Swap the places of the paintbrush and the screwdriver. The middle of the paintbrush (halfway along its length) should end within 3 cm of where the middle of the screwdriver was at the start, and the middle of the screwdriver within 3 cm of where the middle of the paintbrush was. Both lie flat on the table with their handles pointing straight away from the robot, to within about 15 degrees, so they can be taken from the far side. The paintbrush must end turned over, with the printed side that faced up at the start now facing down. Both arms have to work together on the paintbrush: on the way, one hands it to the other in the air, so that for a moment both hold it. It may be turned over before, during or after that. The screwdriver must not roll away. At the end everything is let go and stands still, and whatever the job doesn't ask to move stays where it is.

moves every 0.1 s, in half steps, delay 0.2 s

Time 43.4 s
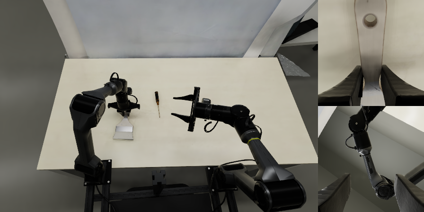C563 R518662330407524528487549414053 L462739356501598482600499498022

L498498496493490503490
L498498495495496502490
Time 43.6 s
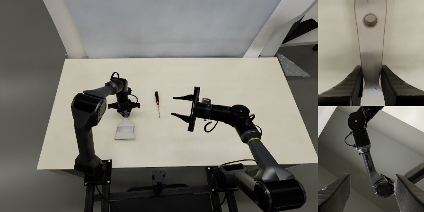C563 R518662330407524528487549414053 L462739356501598480600500505022

L497500493
L497500493
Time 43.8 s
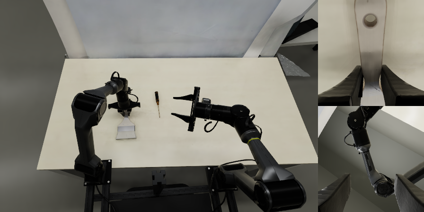C563 R518662330407524528487549414053 L462739357500598480600501508022

L497500493
L497500493
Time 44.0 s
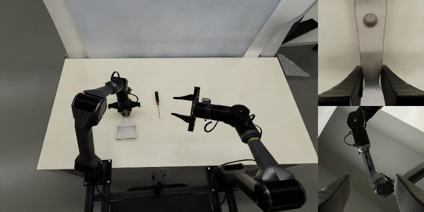C563 R518662330407524528487549414053 L462739357500598480600501508022

L497500493
L498500495
L499500494
